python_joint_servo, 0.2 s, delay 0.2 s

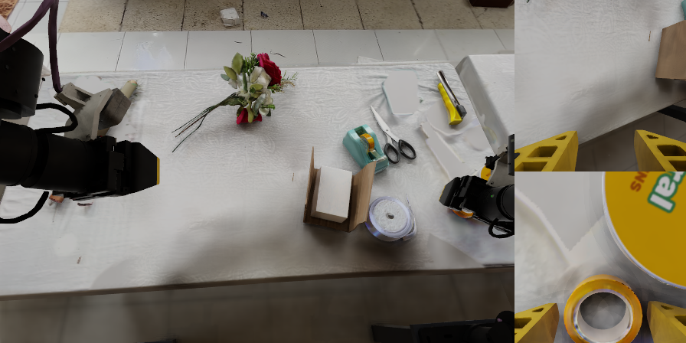R joints -10 76 31 -27 7 20, 242 -369 15, 30 -17 -94, -50 -87 0, 61. L joints -4 73 68 -68 28 -5, 247 214 193, 22 -49 -84, -11 -87 48, 38. Camera 71 76 556, 44 -5 -90, -6 -100 3
right.servo_j([-0.167, 1.327, 0.549, -0.468, 0.118, 0.341])
right.gripper.move(0.061)
left.servo_j([-0.070, 1.267, 1.179, -1.189, 0.491, -0.088])
left.gripper.move(0.038)

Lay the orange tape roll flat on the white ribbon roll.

right.gripper.move(0.046)
left.gripper.move(0.039)
